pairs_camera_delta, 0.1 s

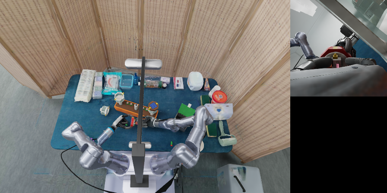R -58 174 1285, -98 -17 -10, -8 -13 99, 26, tips -11 99 118, -23 128 134, -28 82 85, -45 82 78, -63 85 72. L -100 190 1275, 99 3 -11, 9 -78 62, 73, tips -2 79 136, 12 145 149, 16 84 79, 34 89 74, 51 88 66. Camera 1331, 3 -52 -85

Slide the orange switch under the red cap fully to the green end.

R: position x=-3 y=+8 z=-1 rotation rx=-0.2 ry=-0.2 rz=-0.3 grip=-2 thumb thumb_x=+0 thumb_y=+0 thumb_z=+0 index index_x=+0 index_y=+0 index_z=+0 middle middle_x=+0 middle_y=+0 middle_z=+0 little little_x=+0 little_y=+0 little_z=+0 | L: grip=-46 thumb thumb_x=+0 thumb_y=+0 thumb_z=+0 index index_x=+0 index_y=+0 index_z=+0
